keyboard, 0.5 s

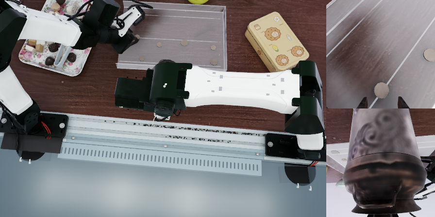R 24 651 299, 7 72 69, -99 -3 13, 17. L -90 794 497, 53 75 40, 59 2 -81, 34. Camera 817, 1 95 30, 100 -2 0

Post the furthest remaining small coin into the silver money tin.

R> a1 f8 x5 L> d1
